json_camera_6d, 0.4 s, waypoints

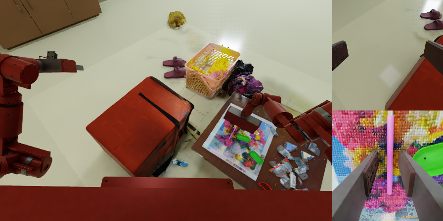R 391 125 924, 2 58 81, 80 48 -36, 24. L -411 -180 671, 0 -22 98, 100 -1 0, 94. Base. Camera 841, -1 -59 -81
{"right": {"position": [0.391, 0.125, 0.924], "rotation": [0.605, -0.652, 0.458, 0.796, 0.483, -0.364], "gripper": 0.024}, "left": {"position": [-0.411, -0.180, 0.671], "rotation": [-0.015, -0.976, -0.217, 1.000, -0.015, -0.001], "gripper": 0.094}, "base": [0.000, 0.000, 0.000]}

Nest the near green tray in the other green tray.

{"right": {"position": [0.388, 0.121, 0.923], "rotation": [0.605, -0.650, 0.461, 0.796, 0.488, -0.358], "gripper": 0.024}, "left": {"position": [-0.411, -0.180, 0.672], "rotation": [-0.015, -0.976, -0.217, 1.000, -0.015, -0.001], "gripper": 0.094}, "base": [0.000, 0.000, 0.000]}
